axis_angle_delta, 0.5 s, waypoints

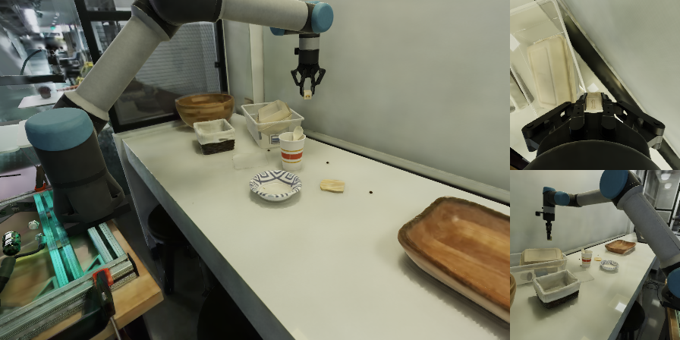R 822 -31 209, 4 3 -100, 72 -70 1, 28. Camera -52 -685 418, 59 67 -46, 73 -68 -5

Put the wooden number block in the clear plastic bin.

position: 2.3 20.8 4.8; rotation: 0.11 -0.03 0.99 11.7; gripper: 0.0
